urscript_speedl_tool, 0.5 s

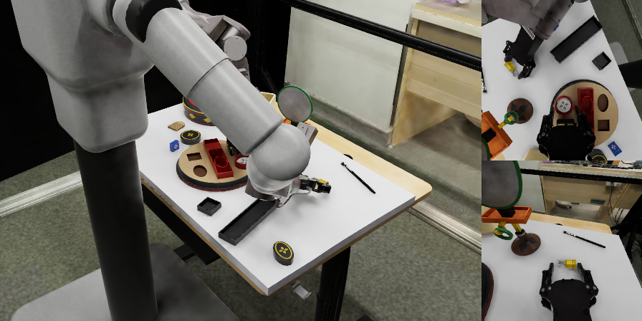R 194 769 1057, 54 52 66, 78 -2 -63, 60. L 12 710 1133, 9 94 -32, -96 0 -27, 51. Camera 783, 0 55 83, 100 0 0

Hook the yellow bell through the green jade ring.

speedl(in_tool([0.002, 0.000, 0.004, -0.01, 0.00, 0.01]), a=5) # right
rq_move(187) # right
speedl(in_tool([0.000, 0.000, 0.000, 0.00, 0.00, 0.00]), a=5) # left
rq_move(76) # left
